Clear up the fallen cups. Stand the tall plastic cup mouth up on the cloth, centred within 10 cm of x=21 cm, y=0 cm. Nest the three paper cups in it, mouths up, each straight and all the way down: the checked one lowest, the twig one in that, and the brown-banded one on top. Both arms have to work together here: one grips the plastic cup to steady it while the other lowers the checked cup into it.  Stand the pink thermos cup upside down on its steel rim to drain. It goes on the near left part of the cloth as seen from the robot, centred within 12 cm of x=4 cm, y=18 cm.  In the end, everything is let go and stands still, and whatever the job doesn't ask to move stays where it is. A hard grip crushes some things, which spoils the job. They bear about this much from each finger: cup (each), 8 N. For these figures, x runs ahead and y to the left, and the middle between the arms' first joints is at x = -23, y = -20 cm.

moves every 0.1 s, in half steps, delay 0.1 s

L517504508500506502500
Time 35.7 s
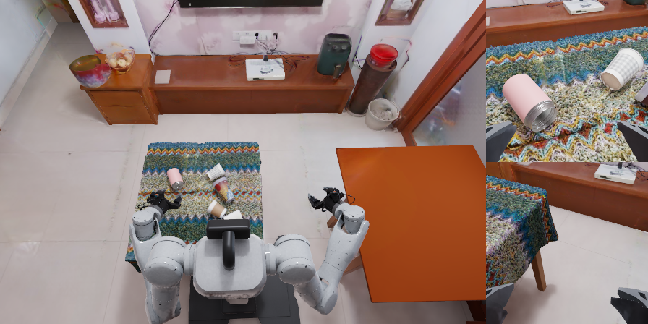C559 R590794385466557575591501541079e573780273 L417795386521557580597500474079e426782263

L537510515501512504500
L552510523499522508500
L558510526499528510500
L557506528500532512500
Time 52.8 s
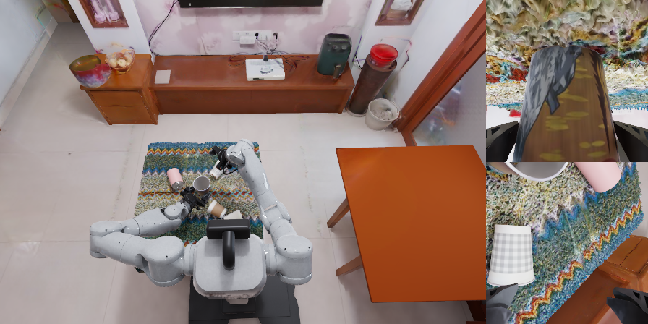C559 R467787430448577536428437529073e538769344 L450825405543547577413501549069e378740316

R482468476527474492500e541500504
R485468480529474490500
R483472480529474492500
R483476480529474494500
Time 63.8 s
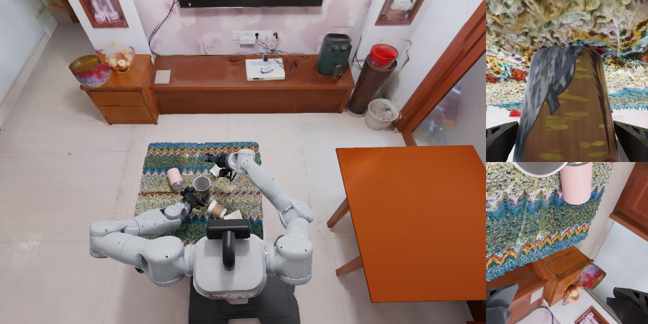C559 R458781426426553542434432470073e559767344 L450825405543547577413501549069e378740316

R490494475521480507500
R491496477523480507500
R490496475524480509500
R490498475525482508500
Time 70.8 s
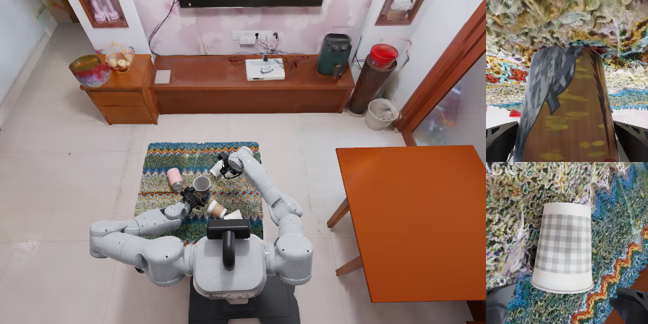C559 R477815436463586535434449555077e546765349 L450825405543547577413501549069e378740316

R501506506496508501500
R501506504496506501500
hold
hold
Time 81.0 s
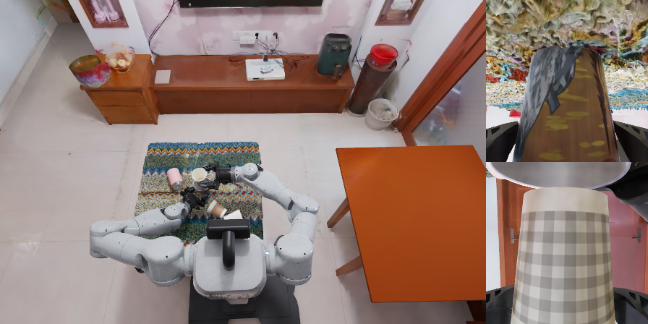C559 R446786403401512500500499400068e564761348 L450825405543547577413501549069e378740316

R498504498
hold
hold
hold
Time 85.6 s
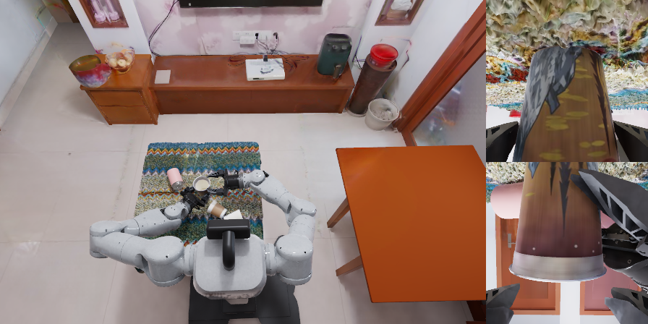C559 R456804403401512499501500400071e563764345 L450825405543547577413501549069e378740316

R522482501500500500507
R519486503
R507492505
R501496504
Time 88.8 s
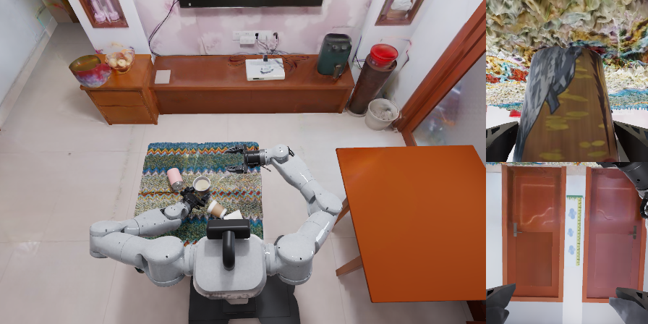C559 R480765414401512499501501400077e582748346 L450825405543547577413501549069e378740316

hold
hold
L500500500500500500510
L500500500500500500510
L500500500500500500506
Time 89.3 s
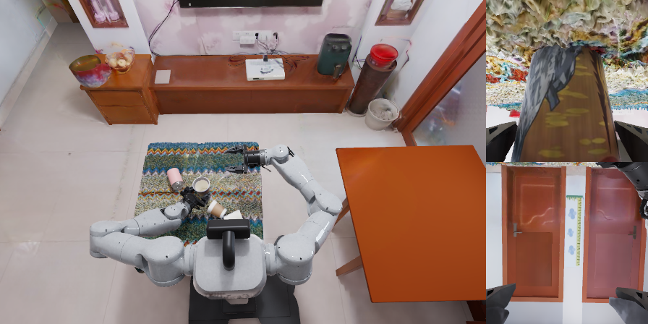C559 R480765414401512499501500400077e582748346 L450825405543547577413501549077e378740316

hold
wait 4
L491488481
L481474464
L471460444500498502500
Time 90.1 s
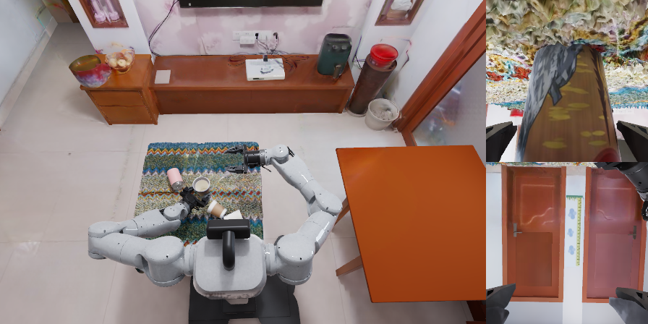C559 R480765414401512499501500400077e582748346 L448823402543547577413501549078e376737312

L470450432499500504500
L500460433494502511500
L532470441492502517500
L547472449492502517500
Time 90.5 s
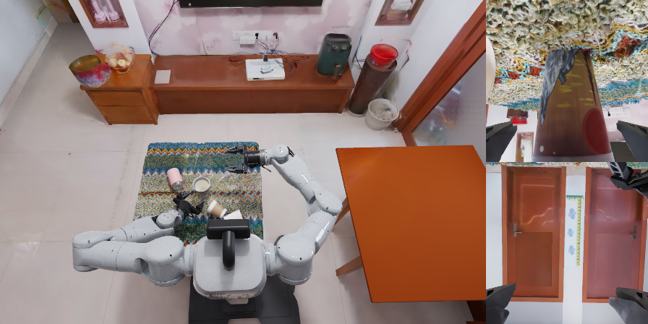C559 R480765414401512499501500400077e582748346 L447816389539554575413495549078e373730304

L552482456489504520500
L563486462487506522500
L561484473490506516500
L561484477488508516500
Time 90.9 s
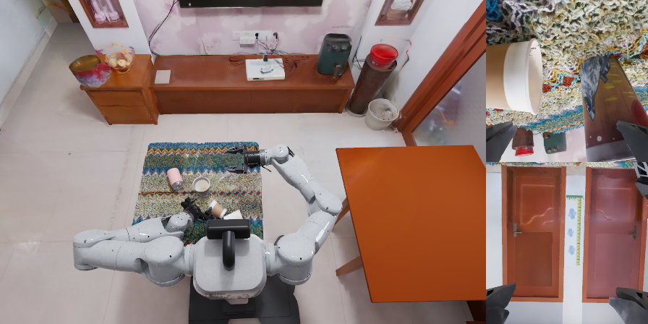C559 R480765414401512499501500400077e582748346 L456814380531566569416486552078e374732307

L565490474483510523500
L553486486492508513500
L551484488490512514500e524534541
L552494480481514523500e537544561
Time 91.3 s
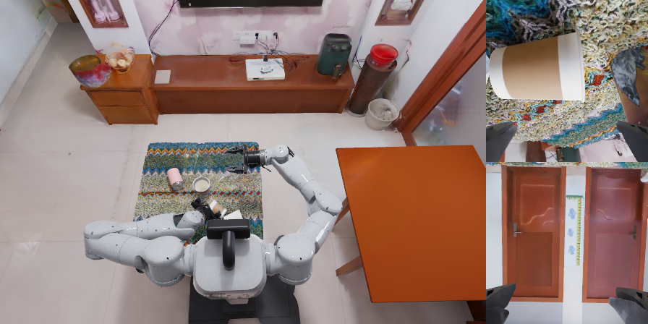C559 R480765414401512499501500400077e582748346 L465814375523578558421480558078e378738318

L570484482481518521500
L564488484481520523500
L559488491483522523500
L557488490483522521500
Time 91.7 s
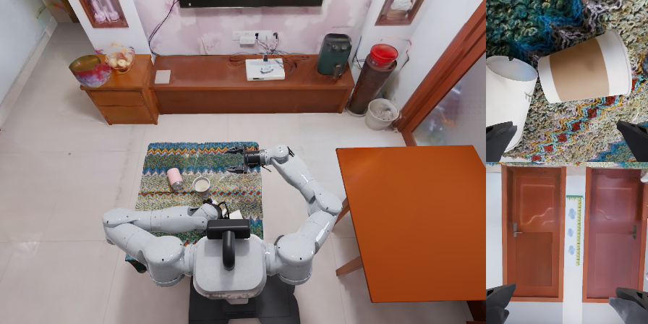C559 R480765414401512499501500400077e582748346 L478813369516590541435478573078e389743334

L555490490483522521500e577474596
L555490492483522521500e583454597
L529492504492512515500
L525496504494510511500
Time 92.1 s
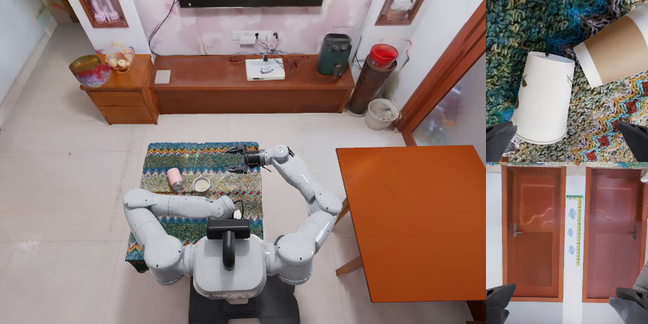C559 R480765414401512499501500400077e582748346 L488812367508596528448480583078e404740350

L527502492490514514500
L530498496492514511500e560446548
L520500497495510509500e546440538
L509502507497508510500
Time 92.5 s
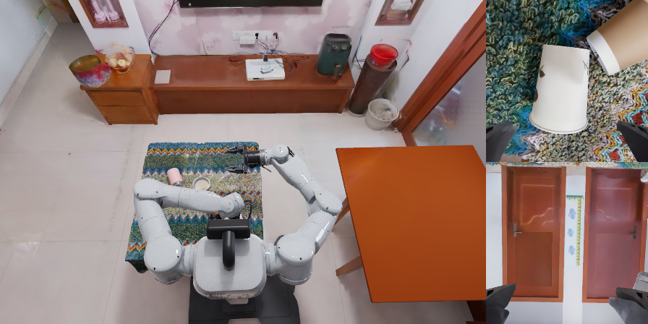C559 R480765414401512499501500400077e582748346 L493812365503598521457483589078e413734357

L510508499493508509500
L512508500495506507500e535464519
L510506499495506505500e535456519
L505504505499506506500
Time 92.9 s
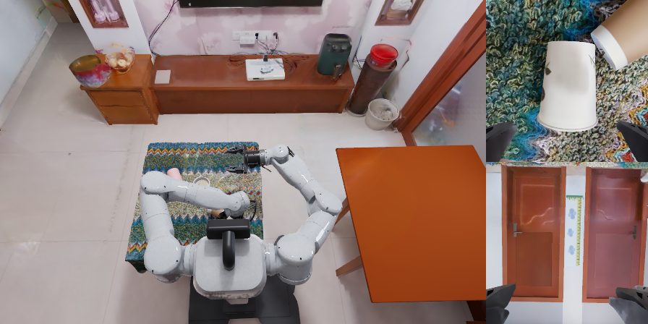C559 R480765414401512499501500400077e582748346 L495814363499599515462486591078e420727361

L505504503499506506500
L508506499495506507500e534468511
L508504499497504505500e534458511
L501500508
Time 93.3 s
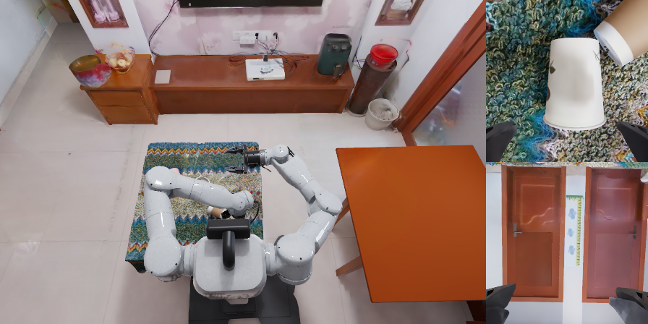C559 R480765414401512499501500400077e582748346 L497815363496599513466487593078e425722363

L499500504
hold
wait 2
L497528510
L497550519500498500500
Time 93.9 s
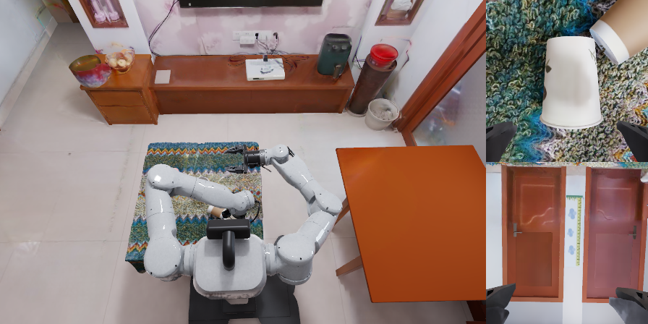C559 R480765414401512499501500400077e582748346 L497816365496599515467485593078e427721363

L493542507e512504502
L494534503e519488505
L496534511
L493536505
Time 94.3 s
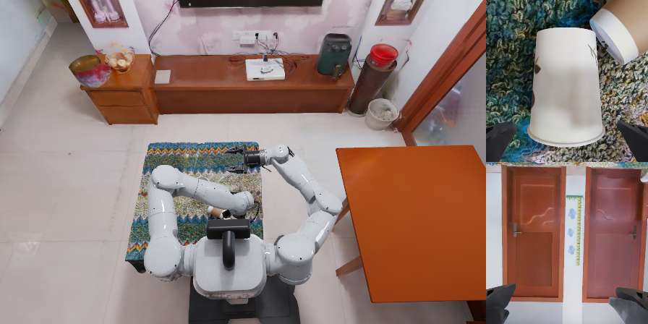C559 R480765414401512499501500400077e582748346 L496824367496599514466485593078e429722364

L496530499e521490505
L498524498e527476506
L495516509
L497512507
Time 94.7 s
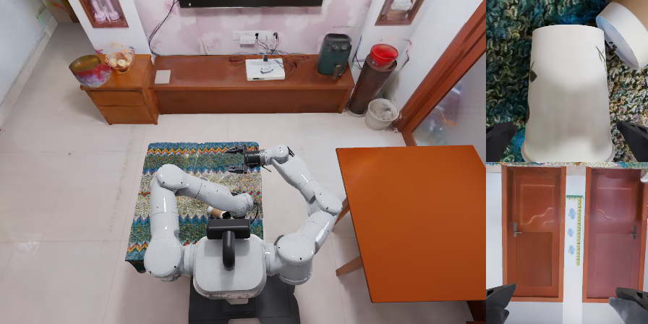C559 R480765414401512499501500400077e582748346 L496829367495599513466486593078e433721364

L498512502e521482503
L500512498e525476504
L495510505
L496512503
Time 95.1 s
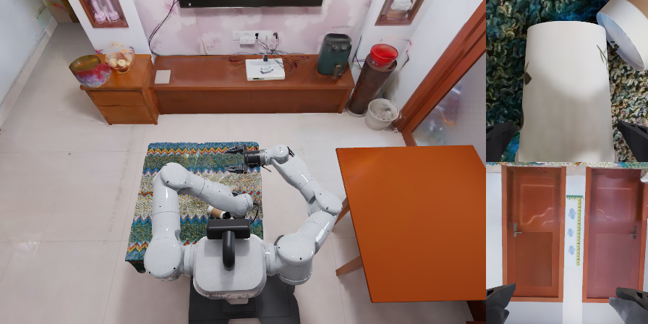C559 R480765414401512499501500400077e582748346 L496832367495599513466486593078e436719365

L498508500
L500504498498500500487e516486502
L500502500500500500487e516484502
L497500505502500502492
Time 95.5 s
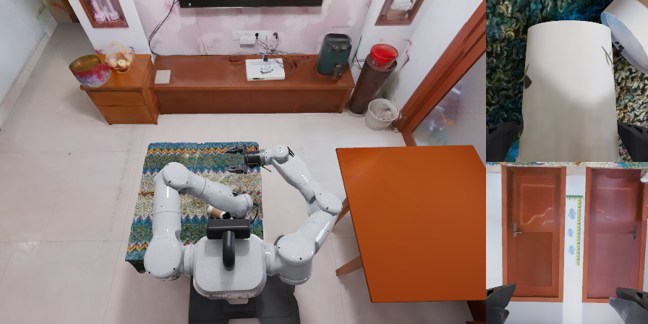C559 R480765414401512499501500400077e582748346 L496833367495599513466486593067e437718365

hold
hold
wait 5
L502476500
L502454498
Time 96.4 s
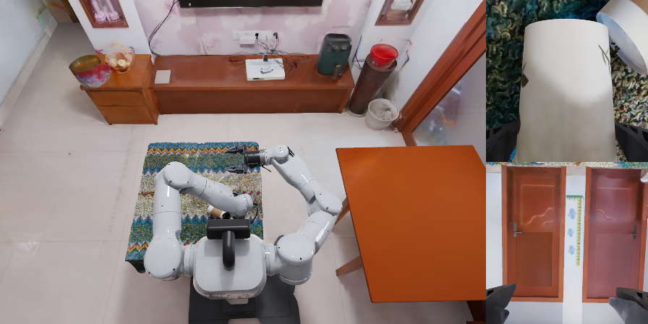C559 R480765414401512499501500400077e582748346 L495832367494599512466486593067e437715365

L501426508503498495500
L498410512507496493500e472422488
L490400526512492488500e454414478
L481396537516488484500
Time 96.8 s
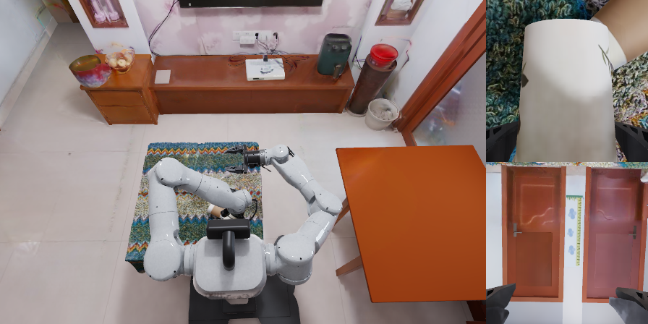C559 R480765414401512499501500400077e582748346 L493813370500598517460484590067e428703361

L472404543519484481500
L470412545521484479500
L468426541521484477500
L468434541523482474500
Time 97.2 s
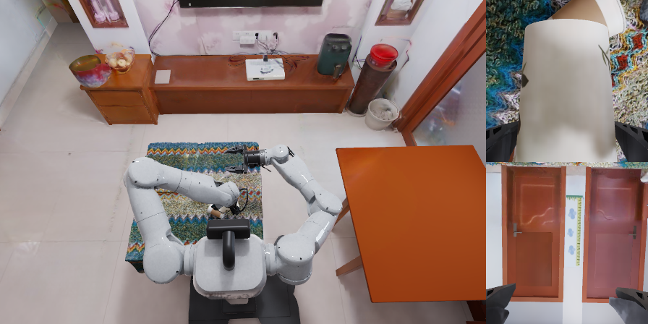C559 R480765414401512499501500400077e582748346 L488798378510595531449479583067e414694354

L465446536523482476500
L465456534523482478500
L464464530523482476500
L464468528523482476500e428532450
